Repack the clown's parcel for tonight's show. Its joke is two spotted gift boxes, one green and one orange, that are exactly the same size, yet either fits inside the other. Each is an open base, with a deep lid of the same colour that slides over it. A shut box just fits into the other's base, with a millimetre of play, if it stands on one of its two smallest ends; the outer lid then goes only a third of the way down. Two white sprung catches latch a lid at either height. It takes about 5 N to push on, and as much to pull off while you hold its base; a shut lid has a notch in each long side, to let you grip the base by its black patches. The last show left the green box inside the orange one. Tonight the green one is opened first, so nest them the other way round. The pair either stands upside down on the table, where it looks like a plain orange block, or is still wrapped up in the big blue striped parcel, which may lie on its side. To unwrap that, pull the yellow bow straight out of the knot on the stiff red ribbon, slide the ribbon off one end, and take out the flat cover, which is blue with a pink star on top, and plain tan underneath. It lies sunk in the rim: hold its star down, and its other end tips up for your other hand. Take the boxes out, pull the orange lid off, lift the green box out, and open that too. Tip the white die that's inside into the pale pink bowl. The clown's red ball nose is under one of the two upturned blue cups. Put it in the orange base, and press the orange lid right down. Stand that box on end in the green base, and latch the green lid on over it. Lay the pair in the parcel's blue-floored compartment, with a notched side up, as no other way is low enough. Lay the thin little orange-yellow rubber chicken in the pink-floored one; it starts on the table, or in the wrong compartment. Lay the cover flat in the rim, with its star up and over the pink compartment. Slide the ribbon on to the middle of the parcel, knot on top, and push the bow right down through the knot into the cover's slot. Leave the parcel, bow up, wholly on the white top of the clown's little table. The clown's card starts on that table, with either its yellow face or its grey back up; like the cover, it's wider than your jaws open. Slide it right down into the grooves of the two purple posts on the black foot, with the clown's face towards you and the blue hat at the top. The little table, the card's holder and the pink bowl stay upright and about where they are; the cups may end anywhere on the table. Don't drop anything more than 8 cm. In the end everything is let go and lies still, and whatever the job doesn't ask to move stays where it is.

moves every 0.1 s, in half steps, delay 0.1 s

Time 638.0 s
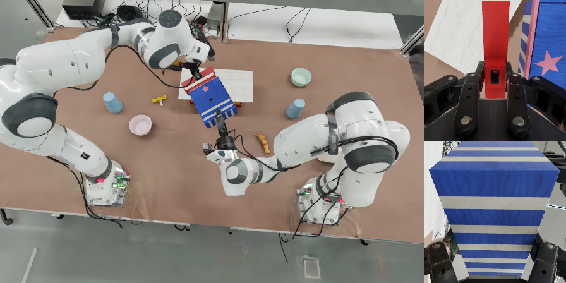C566 R515722383483490598479403487070e600635317 L490710420518596520546510412024e385625334

R495480492 L496498498
R494480498 L496498498
R492480501 L496498498
R492480501 L496496498
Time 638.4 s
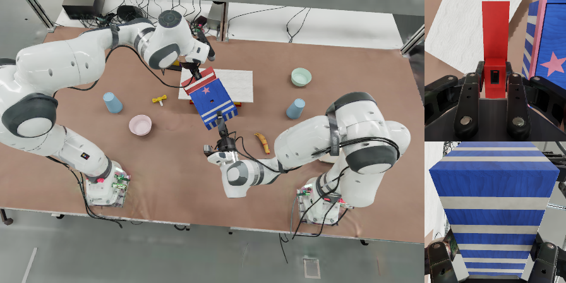C566 R515722382483490598479403486070e601635317 L490710420518596520545510412024e385625334

R492480501 L496496498
R492480501
R492482501
R492482501
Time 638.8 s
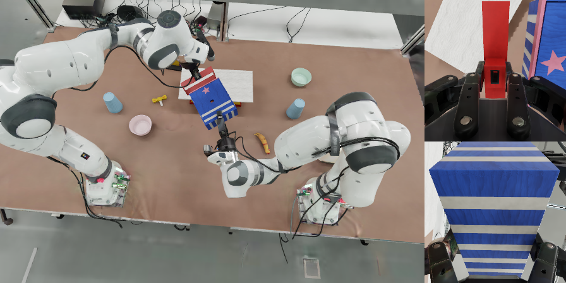C566 R515721382483490598479403486070e601634317 L489710420518596521546510412024e384625333

R492484501
R492486501
R492488501
R492488501
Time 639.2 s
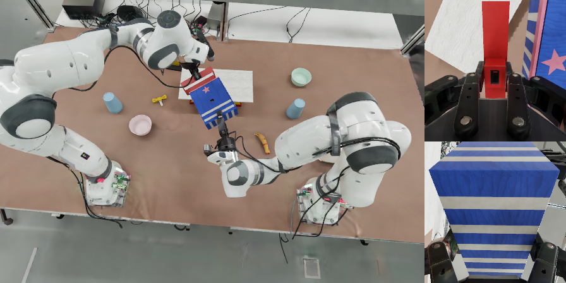C566 R515720382484489598480403486070e601634317 L489710420518596521546511412024e384625333

R492492501
R492494501
R492496501
R492498501
